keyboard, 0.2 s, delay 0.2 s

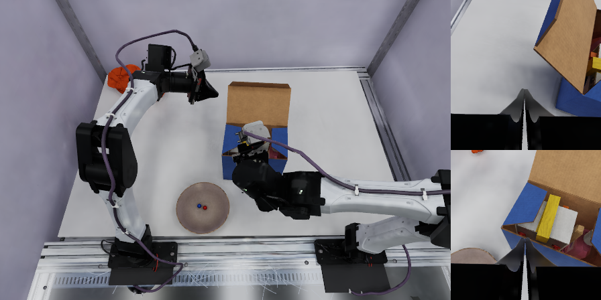R 31 616 348, -28 30 91, 95 -1 30, 0. L -46 636 576, 92 32 22, 24 -1 -97, 0. Camera 855, -2 86 50, 100 2 0

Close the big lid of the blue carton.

-
